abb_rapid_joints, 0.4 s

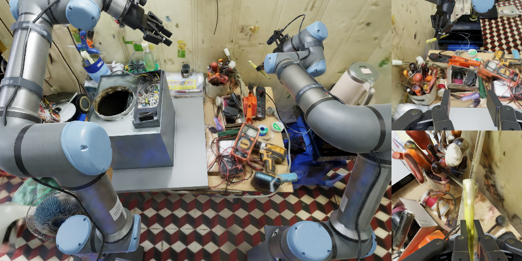R joints -84 -118 -78 -52 118 -40, 755 -309 249, 28 50 -82, 79 -60 -9, 10. L joints -85 -105 -60 -105 40 89, 611 93 507, 6 -77 -64, -100 -8 0, 45. Camera -108 -33 999, 55 3 -84, 3 -100 -1
T_ROB_R: MoveAbsJ [-83.9,-117.9,-77.9,-51.8,118.2,-40.4], vmax, fine, tool0;
T_ROB_R: g_MoveTo 10.0;
T_ROB_L: MoveAbsJ [-85.0,-104.9,-59.9,-105.2,39.9,89.1], vmax, fine, tool0;
T_ROB_L: g_MoveTo 44.7;

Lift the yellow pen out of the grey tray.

T_ROB_R: MoveAbsJ [-68.9,-115.2,-66.6,-63.9,129.2,-51.3], vmax, fine, tool0;
T_ROB_R: g_MoveTo 0.0;
T_ROB_L: g_MoveTo 45.2;
